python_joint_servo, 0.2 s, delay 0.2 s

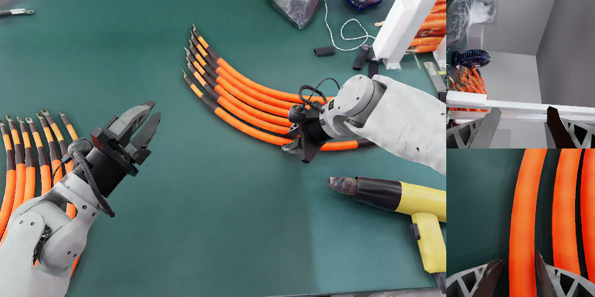R joints -8 -64 -38 -47 66 4 39, 574 -144 13, 23 45 -86, 94 -32 8, 31. L joints 94 -58 -83 -104 -131 27 1, 506 130 253, 77 -63 13, -2 17 99, 41. Camera 106 30 804, 50 -3 -86, -6 -100 0
right.servo_j([-0.142, -1.110, -0.660, -0.823, 1.148, 0.077, 0.688])
right.gripper.move(0.031)
left.servo_j([1.639, -1.017, -1.452, -1.808, -2.285, 0.464, 0.011])
left.gripper.move(0.041)

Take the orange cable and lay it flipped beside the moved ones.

right.gripper.move(0.000)
left.gripper.move(0.042)
